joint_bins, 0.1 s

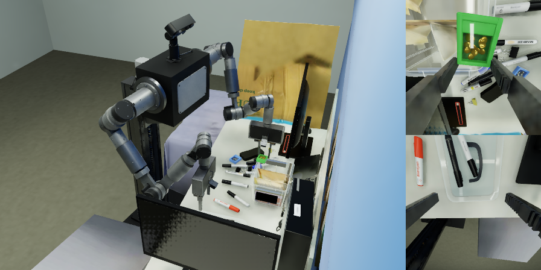R joints 133 -86 -108 -104 25 142 18, 381 -237 179, 1 0 -100, 21 -98 0, 91. L joints -110 -105 130 -105 -1 131 35, 449 204 154, 0 1 -100, -98 -21 0, 43. Torso joints 666. Base. Camera 981 -1209 1285, -44 70 -56, 85 53 0

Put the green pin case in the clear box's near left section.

128 128 128 128 128 128 128 255 127 130 123 128 127 128 123 0 128 128 128 128
